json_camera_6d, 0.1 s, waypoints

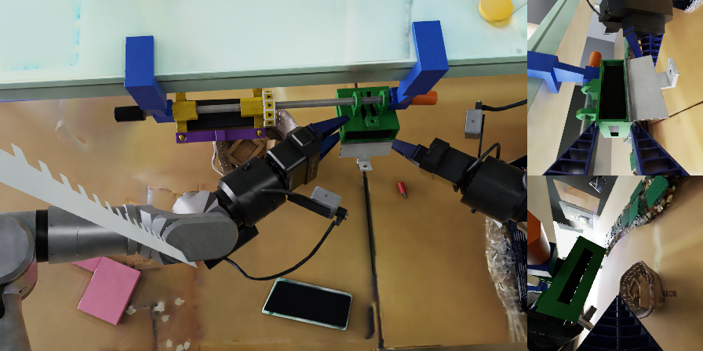R 219 -69 716, -74 -53 42, 42 13 90, 0. L 134 -81 661, 82 -51 25, 3 48 88, 38. Camera 924, 0 -24 -97
{"right": {"position": [0.219, -0.069, 0.716], "rotation": [0.529, -0.840, -0.120, 0.415, 0.134, 0.900], "gripper": 0.000}, "left": {"position": [0.134, -0.081, 0.661], "rotation": [0.570, 0.710, -0.413, 0.033, 0.482, 0.875], "gripper": 0.038}}

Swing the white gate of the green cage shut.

{"right": {"position": [0.215, -0.035, 0.695], "rotation": [0.522, -0.845, -0.118, 0.419, 0.133, 0.898], "gripper": 0.000}, "left": {"position": [0.133, -0.081, 0.660], "rotation": [0.566, 0.716, -0.409, 0.036, 0.474, 0.880], "gripper": 0.031}}
